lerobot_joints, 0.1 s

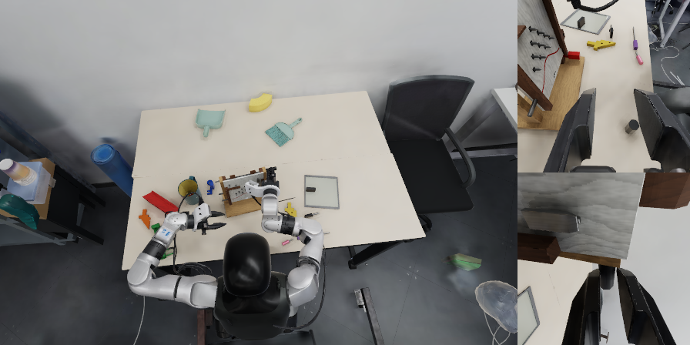R joints -77 -32 65 -10 -62 80 57, 418 -73 203, 96 -8 -26, 27 4 96, 14. L joints -36 92 -29 -14 -70 8 -54, 251 107 161, 18 -89 -42, -97 -22 4, 33. Camera -85 -32 1110, 48 0 -88, -3 -100 -2
{"right_j1.pos": -77.4, "right_j2.pos": -31.9, "right_j3.pos": 64.6, "right_j4.pos": -10.4, "right_j5.pos": -61.6, "right_j6.pos": 80.0, "right_j7.pos": 56.8, "right_grip.pos": 16, "left_j1.pos": -35.9, "left_j2.pos": 91.7, "left_j3.pos": -29.3, "left_j4.pos": -14.5, "left_j5.pos": -70.1, "left_j6.pos": 7.9, "left_j7.pos": -54.3, "left_grip.pos": 39}

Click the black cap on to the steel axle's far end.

{"right_j1.pos": -77.4, "right_j2.pos": -31.9, "right_j3.pos": 64.6, "right_j4.pos": -10.4, "right_j5.pos": -61.6, "right_j6.pos": 80.1, "right_j7.pos": 56.8, "right_grip.pos": 0, "left_j1.pos": -27.2, "left_j2.pos": 92.0, "left_j3.pos": -31.5, "left_j4.pos": -16.3, "left_j5.pos": -64.5, "left_j6.pos": -1.7, "left_j7.pos": -49.7, "left_grip.pos": 40}
